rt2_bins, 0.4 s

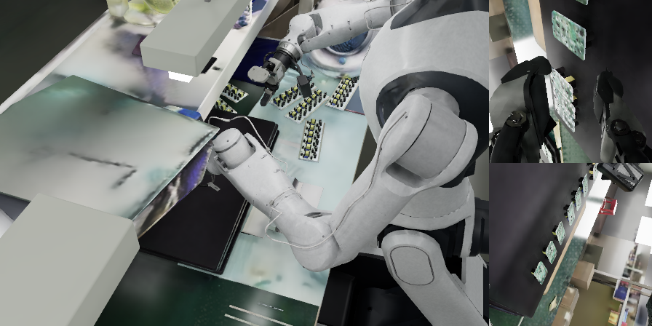R 420 -180 182, 29 88 -38, 12 36 93, 119. L 576 118 108, 82 -4 -57, -57 1 -82, 30. Camera 90 878 1044, 23 -66 -72, -94 -33 0

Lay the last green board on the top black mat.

0 128 128 128 128 128 128 0 106 138 152 128 128 128 191
